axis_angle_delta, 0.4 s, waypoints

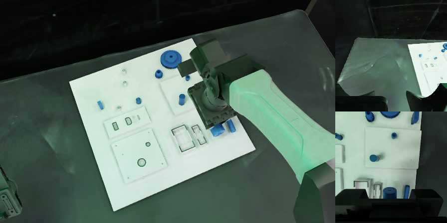R 397 -205 65, 23 0 -97, 13 -99 3, 28. L 340 254 222, 75 1 -66, 1 -100 0, 73. Camera 157 -8 767, 40 -13 -91, -31 -95 0

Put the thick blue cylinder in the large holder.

right position: -0.5 6.2 2.6; rotation: 0.32 0.78 -0.53 1.7; gripper: 0.0
left position: 0.0 0.0 0.0
